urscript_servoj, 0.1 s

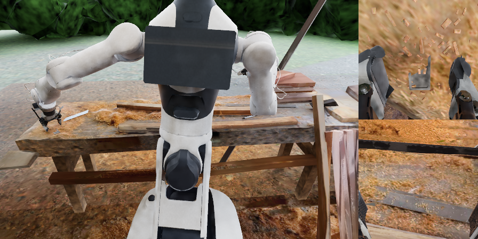R joints -67 -70 102 -97 -61 -23 62, 563 -333 234, 80 25 -55, 28 -96 -2, 120. L joints 118 -29 -107 -47 4 -5 -39, 115 802 39, 22 28 -94, 78 -63 -1, 66. Camera -846 -46 730, 84 10 -53, 11 -99 0
servoj([-1.1640, -1.2298, 1.7771, -1.6947, -1.0729, -0.3969, 1.0744]) # right
rq_move(0) # right
servoj([2.0591, -0.5114, -1.8642, -0.8245, 0.0744, -0.0957, -0.6827]) # left
rq_move(114) # left

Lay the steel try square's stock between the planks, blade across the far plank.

servoj([2.0560, -0.5120, -1.8641, -0.8231, 0.0744, -0.0966, -0.6820]) # left
rq_move(120) # left
